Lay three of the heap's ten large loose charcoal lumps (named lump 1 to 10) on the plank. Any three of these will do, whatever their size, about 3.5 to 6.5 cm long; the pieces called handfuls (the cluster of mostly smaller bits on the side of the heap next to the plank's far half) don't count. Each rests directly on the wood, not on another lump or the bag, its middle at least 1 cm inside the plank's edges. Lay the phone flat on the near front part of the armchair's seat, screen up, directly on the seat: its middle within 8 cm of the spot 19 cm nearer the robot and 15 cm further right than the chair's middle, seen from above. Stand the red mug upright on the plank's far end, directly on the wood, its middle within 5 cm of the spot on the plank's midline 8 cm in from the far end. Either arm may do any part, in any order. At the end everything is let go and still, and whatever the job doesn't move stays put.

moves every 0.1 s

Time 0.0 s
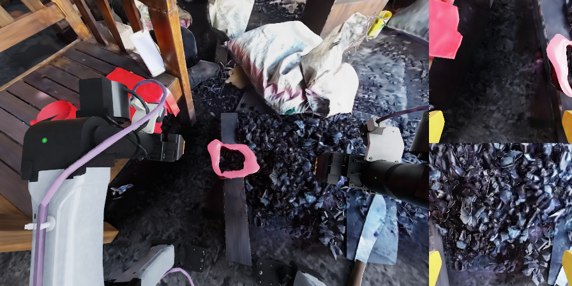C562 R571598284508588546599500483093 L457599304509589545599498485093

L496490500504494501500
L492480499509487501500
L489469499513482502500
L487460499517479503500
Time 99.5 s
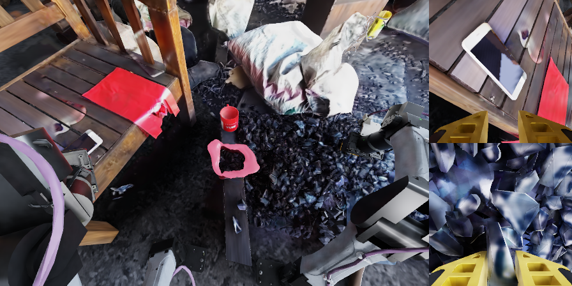C562 R617650319507596526592504461017 L421576281434553553502431572020

R502475500
R503471499
R497473493498499499500
R492477488496498500500
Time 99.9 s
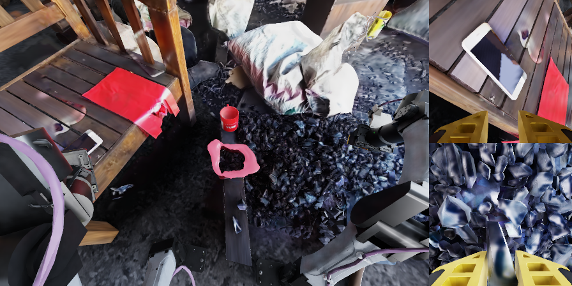C562 R618640321507595529592504462017 L421576281434553553502431572020

R480484478495495500500
R472482473497492499500
R473484474498491498500
R470489476499489498500
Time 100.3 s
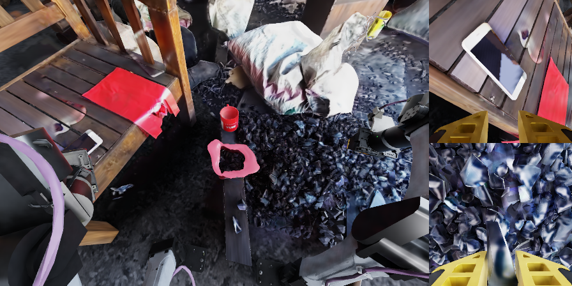C562 R610633313505596528594505466017 L421576281434553553502431572020

R469498477499488498500
R465505474497487499500
R476503484499490497500
R478500487501489496500
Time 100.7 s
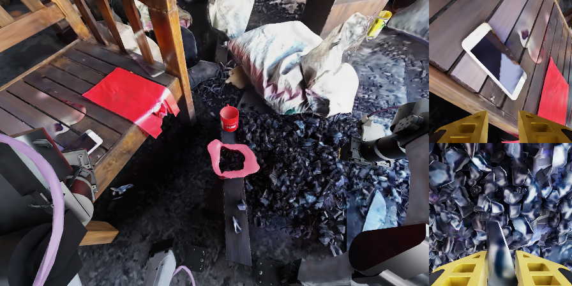C562 R599632305501597526597506475017 L421576281434553553502431572020

R476501484502489496500
R470504478501487497500
R478502485501490497500
R478503487502489496500
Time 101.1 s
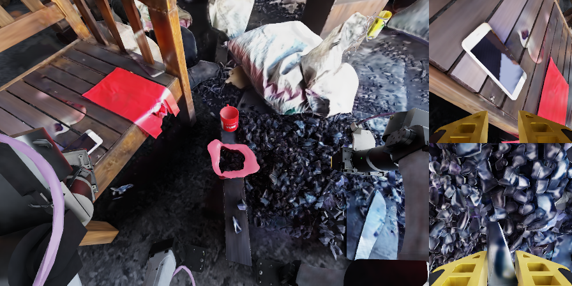C562 R590630298499596528599506485017 L421576281434553553502431572020

R476507485501488496500
R468510478500487497500
R477506485500490497500
R478506486501490497500
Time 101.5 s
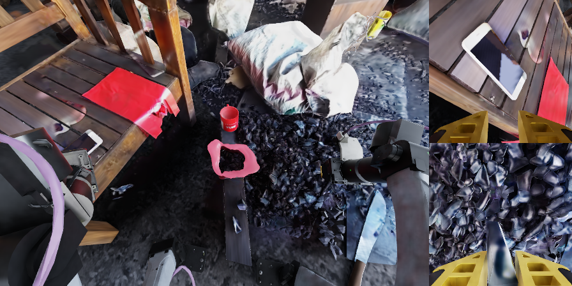C562 R580630291497596528600505495017 L421576281434553553502431572020

R476510483500489497500
R468514476499487498500
R477510483500489498500
R477509484501490498500
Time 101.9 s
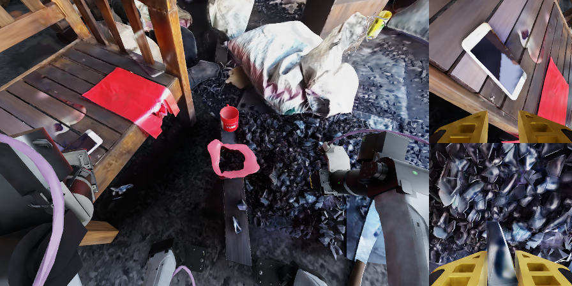C562 R571631285494596529600505505017 L421576281434553553502431572020

R475511481499489498500
R467515475498487498500
R476511482499490498500
R477511480498491498500
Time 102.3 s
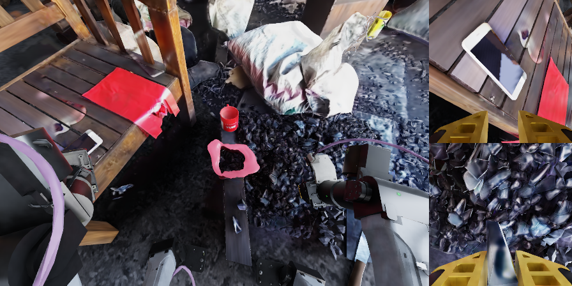C562 R562632279492595530599503516017 L421576281434553553502431572020

R475513477497490498500
R468515471496488498500
R477513476496492498500
R478513476496493498500
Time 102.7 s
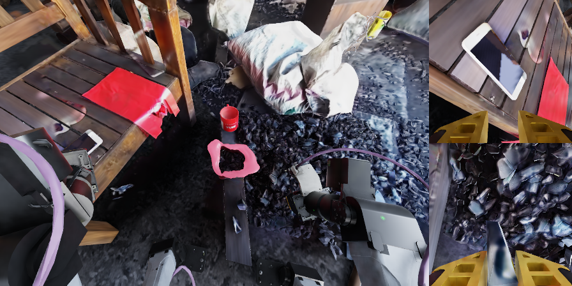C562 R552632273488594531596503529017 L421576281434553553502431572020

R476515475496494498500
R470517470495492498500
R481514476495496497500
R483514477495497496500
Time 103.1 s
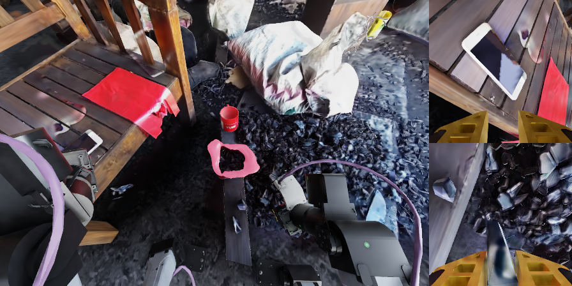C562 R541633266483594530592504540017 L421576281434553553502431572020

R481515476495497495500
R475517471496494495500
R485514478496498495500
R487516480497501495500
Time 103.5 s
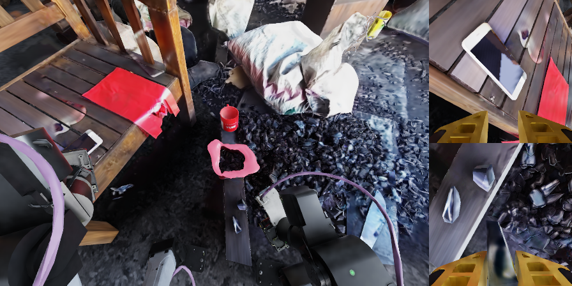C562 R530634258478594526586506551017 L421576281434553553502431572020

R485518480497500494500
R478521476498497494500
R487516485499501494500
R488518489500504494500
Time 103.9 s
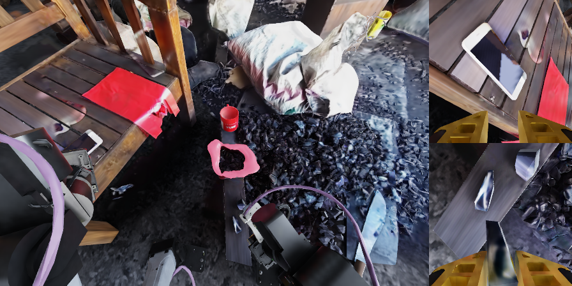C562 R522638249476595521580507560017 L421576281434553553502431572020

R485521491502504494500
R477525486502501494500
R483520496504503496500
R484520501505506497500
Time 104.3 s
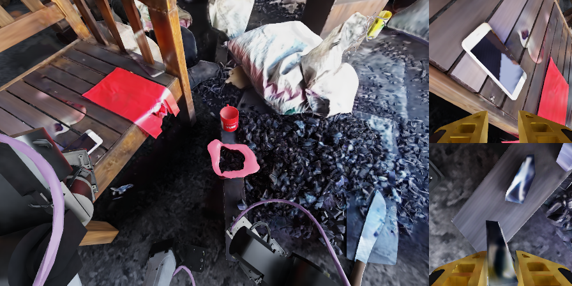C562 R515642241477596517576507565017 L421576281434553553502431572020

R484522504506506498500
R482524501506503497500
R484521502506503498500
R489515508507505498500
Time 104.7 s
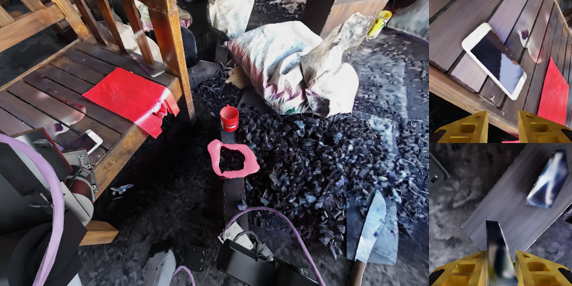C562 R510647237478596515575507566017 L421576281434553553502431572020

R493516511507505499500
R497517512507505498500
R499519511506504498500
R499518510506503498500
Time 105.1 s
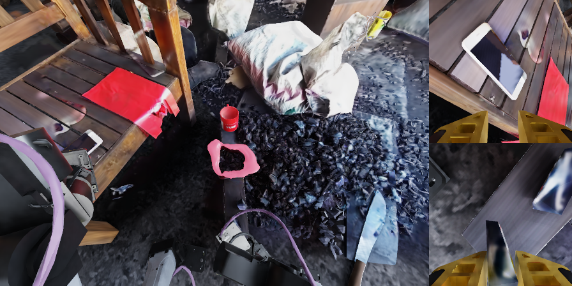C562 R509650238478596516576507565017 L421576281434553553502431572020

R499517511506503498500
R499517510506503498500
R499517510506503497500
R499515510506502497500
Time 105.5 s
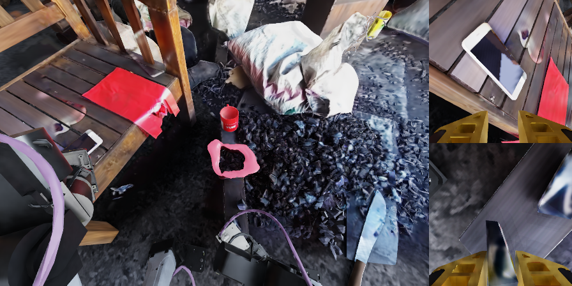C562 R508653237478596516576507564017 L421576281434553553502431572020

R500512510506502497500
R501509511506502498500
R501508510506502497500
R502509510506502497500
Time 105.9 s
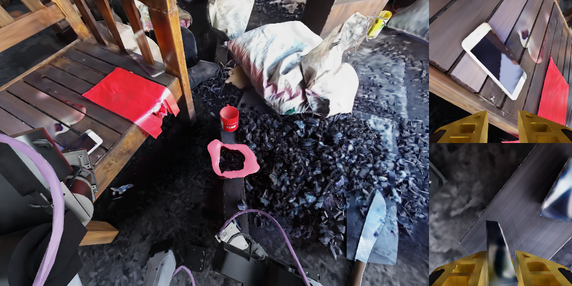C562 R508654238477596517576507564017 L421576281434553553502431572020

R502509510506502497500
R502507508505502497500
R501503506504502498500
R500501504503502499500
